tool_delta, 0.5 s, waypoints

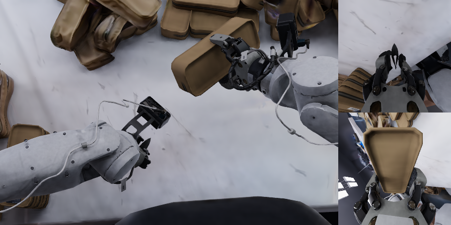R 103 753 313, -53 65 55, 36 76 -54, 85. L -72 956 151, 17 97 16, 75 -2 -67, 18. Camera 1051, 0 97 25, 100 0 0

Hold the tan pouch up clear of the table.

R500500500500500500459 L478499546502478497498
